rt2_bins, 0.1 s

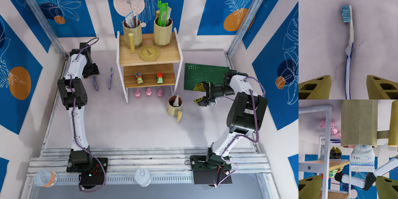R 317 -256 160, 15 84 -52, -99 17 -2, 62. L 536 353 62, 20 7 -98, 34 -94 0, 39. Camera -164 -7 960, 50 0 -87, -2 -100 -1

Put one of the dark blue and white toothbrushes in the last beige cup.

0 128 128 127 128 128 128 86 128 128 128 128 128 128 149
